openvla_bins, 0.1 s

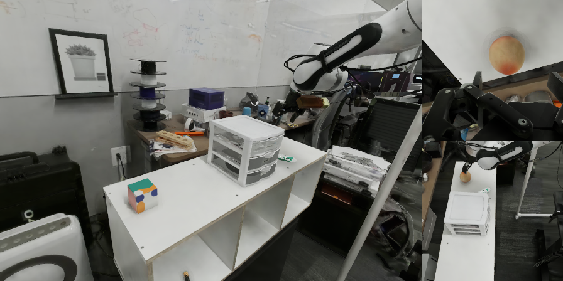R 329 -83 940, -18 73 66, -94 6 -32, 88. Camera 396, 8 -92 -39

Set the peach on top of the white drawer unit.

126 134 134 128 128 128 255
